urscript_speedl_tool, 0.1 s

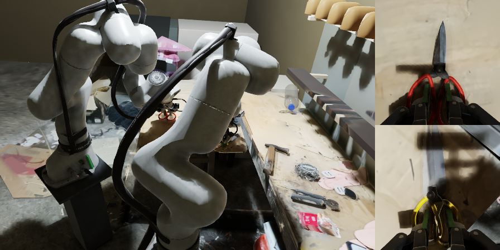R 158 826 1074, 10 99 9, 64 0 -77, 22. L -104 795 1285, 7 83 55, 100 -3 -9, 20. Camera 840, 0 56 83, 100 0 0

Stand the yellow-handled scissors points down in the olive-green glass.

speedl(in_tool([0.000, 0.004, -0.001, 0.00, 0.00, 0.00]), a=5) # right
rq_move(209) # right
speedl(in_tool([0.000, 0.000, 0.000, 0.00, 0.00, 0.00]), a=5) # left
rq_move(255) # left
